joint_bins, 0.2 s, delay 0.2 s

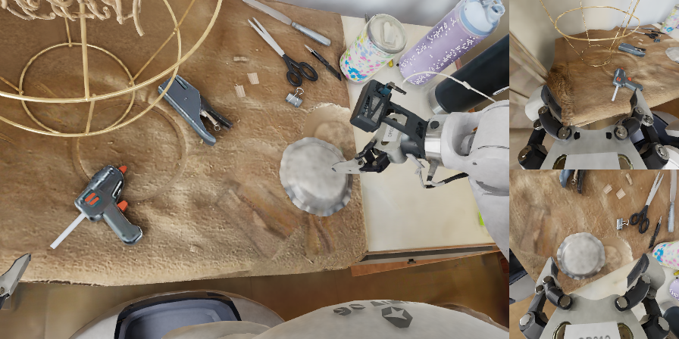R joints -82 -41 78 -117 -34 -30 73, 406 -190 116, 37 50 -79, 86 -50 9, 126. L joints 155 -83 -120 -130 68 -36 4, 251 339 154, 92 -28 -27, -29 -96 1, 126. Camera 148 188 719, 30 -32 -90, -10 -95 30

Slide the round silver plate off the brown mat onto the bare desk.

143 120 111 136 131 124 141 255 128 128 128 128 128 128 128 255
